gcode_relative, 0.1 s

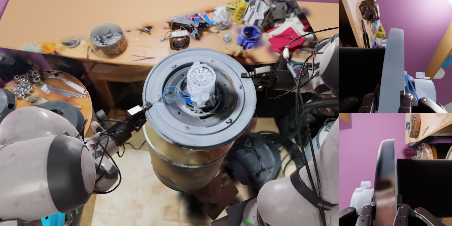R 479 -408 212, 44 90 -5, -4 -4 -100, 32. L 492 -28 199, 41 -91 1, 4 3 100, 33. Camera 90 44 998, 40 -15 -90, -35 -94 0

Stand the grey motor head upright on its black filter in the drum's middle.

T1 G91 G1 X-2.5 Y-0.4 Z-1.2 A0.1 B-1.1 C-0.1 S0.1
T2 G91 G1 X-1.0 Y-0.7 Z-0.2 A0.3 B-1.1 C-0.1 S0.0
